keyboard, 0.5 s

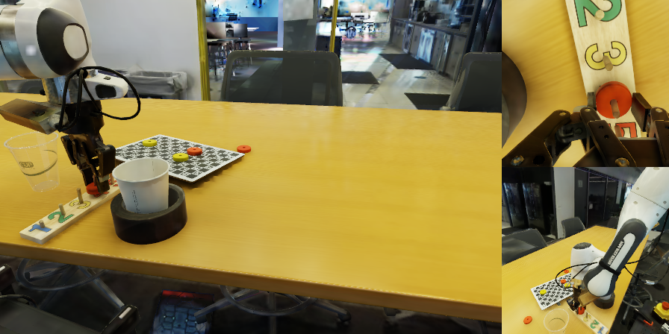R -307 317 581, 0 100 -1, -83 1 56, 37. Camera 349, 0 44 90, 100 1 0

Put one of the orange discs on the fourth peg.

> x37
